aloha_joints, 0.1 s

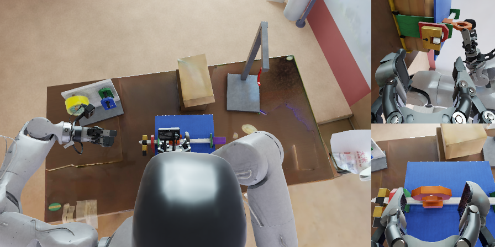R joints 35 -108 -44 -114 122 33 -76, 398 58 232, 89 12 -45, 14 -99 0, 85. L joints 54 -24 -42 -73 -55 -21 -74, 386 287 193, 14 -93 -33, 3 -33 94, 67. Camera 74 -3 1224, 35 2 -93, 10 -99 1
[0.944, -0.424, -0.736, -1.278, -0.960, -0.370, -1.285, 0.55, 0.619, -1.880, -0.765, -1.993, 2.133, 0.571, -1.323, 0.71]

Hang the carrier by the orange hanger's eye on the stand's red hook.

[0.944, -0.424, -0.736, -1.278, -0.960, -0.370, -1.285, 0.57, 0.580, -1.913, -0.800, -1.973, 2.131, 0.543, -1.372, 0.72]
